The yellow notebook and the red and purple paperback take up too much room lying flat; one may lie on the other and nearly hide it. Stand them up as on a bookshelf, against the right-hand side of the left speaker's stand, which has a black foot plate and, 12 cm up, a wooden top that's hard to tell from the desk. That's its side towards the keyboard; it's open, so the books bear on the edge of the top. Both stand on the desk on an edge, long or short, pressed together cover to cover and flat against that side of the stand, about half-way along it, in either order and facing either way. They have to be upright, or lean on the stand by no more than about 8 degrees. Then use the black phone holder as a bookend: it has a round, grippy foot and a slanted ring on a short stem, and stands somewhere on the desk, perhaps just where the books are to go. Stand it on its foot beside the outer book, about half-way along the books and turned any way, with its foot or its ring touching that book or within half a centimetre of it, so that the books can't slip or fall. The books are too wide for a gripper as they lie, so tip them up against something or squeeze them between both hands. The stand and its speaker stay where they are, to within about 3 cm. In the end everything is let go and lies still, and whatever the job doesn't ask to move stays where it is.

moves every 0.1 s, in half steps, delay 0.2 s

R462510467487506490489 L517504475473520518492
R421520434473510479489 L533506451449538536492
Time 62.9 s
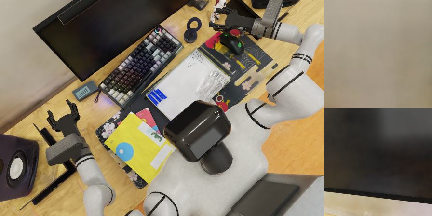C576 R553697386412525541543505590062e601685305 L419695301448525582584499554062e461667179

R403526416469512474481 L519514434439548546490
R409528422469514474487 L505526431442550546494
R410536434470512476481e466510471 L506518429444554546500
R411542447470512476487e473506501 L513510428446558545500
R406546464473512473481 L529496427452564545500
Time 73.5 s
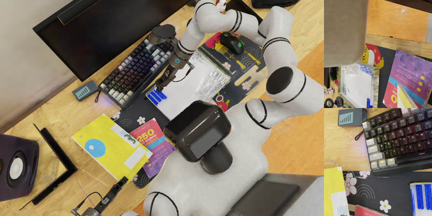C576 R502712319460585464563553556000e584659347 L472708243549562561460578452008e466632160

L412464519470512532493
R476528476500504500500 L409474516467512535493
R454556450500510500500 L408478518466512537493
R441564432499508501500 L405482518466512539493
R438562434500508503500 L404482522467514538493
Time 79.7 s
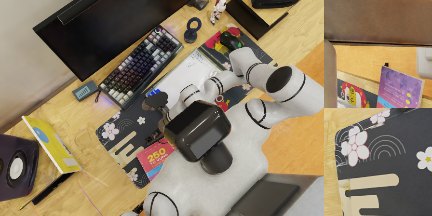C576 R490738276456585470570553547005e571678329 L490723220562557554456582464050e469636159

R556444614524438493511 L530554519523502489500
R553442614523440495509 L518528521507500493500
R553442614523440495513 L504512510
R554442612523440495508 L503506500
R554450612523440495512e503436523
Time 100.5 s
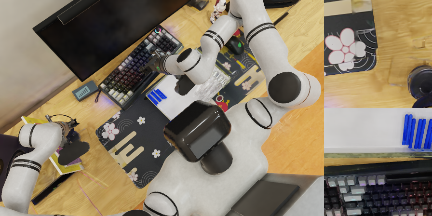C576 R490711345460583538431500427041e558636353 L418728290487596523416501446019e428627221

L497506497
L500508497
L500506497
L500504497
hold
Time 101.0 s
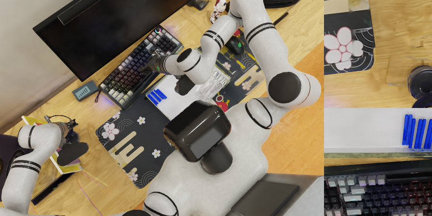C576 R490711345460583538431500427041e558636353 L417729289486596523416501445019e428628221

hold
L501502499
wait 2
L501502499500500500517
L501500499500500500517
L503496497500500500515
L504492501
L504478499
L507464496
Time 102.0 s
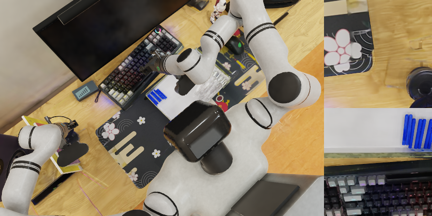C576 R490711345460583538431500427041e558636353 L417729288486597522416501445034e428627221

L507448493
L507440490
L535434490
L564430491
L579428492
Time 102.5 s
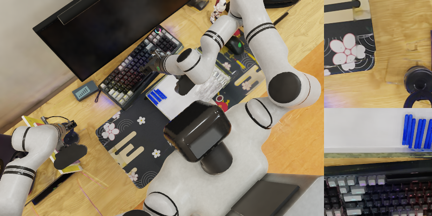C576 R490711345460583538431500427041e558636353 L420719286487597522416501445035e428620218

L575428491
L542446495
L510464501
L499484501
L500492503
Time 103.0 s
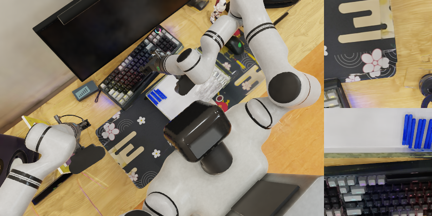C576 R490711345460583538431500427041e558636353 L436703284486597522416501445035e430609217

hold
hold
hold
hold
hold
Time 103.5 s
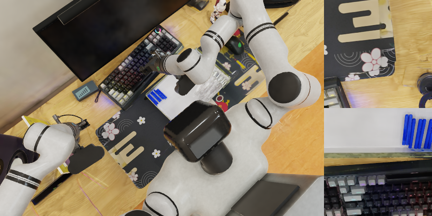C576 R490711345460583538431500427041e558636353 L435702284486597522416501445035e430608216

hold
hold
hold
hold
hold
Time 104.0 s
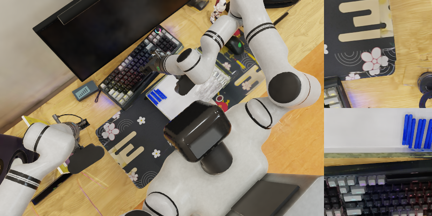C576 R490711345460583538431500427041e558636353 L435702284486596523416501445035e431608216

hold
hold
hold
hold
hold
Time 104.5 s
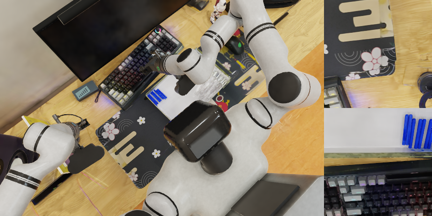C576 R490711345460583538431500427041e558636353 L435702284486596523416501445035e431608216

done
